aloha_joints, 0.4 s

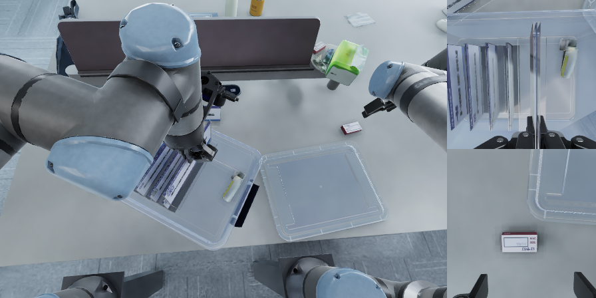R joints -108 -100 -109 -53 94 -210, 487 -582 152, 14 3 -99, -21 98 0, 86. L joints -115 -78 -108 -85 90 6, 307 12 288, -1 0 -100, -52 -86 0, 7. Camera 107 -30 757, 41 -7 -91, -7 -100 4
[-2.015, -1.363, -1.879, -1.475, 1.570, 0.097, 0.08, -1.885, -1.753, -1.911, -0.927, 1.635, -3.662, 0.98]

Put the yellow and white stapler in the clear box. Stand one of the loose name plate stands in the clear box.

[-2.012, -1.363, -1.879, -1.475, 1.570, 0.100, 0.00, -1.903, -1.839, -1.932, -0.825, 1.646, -3.688, 0.99]
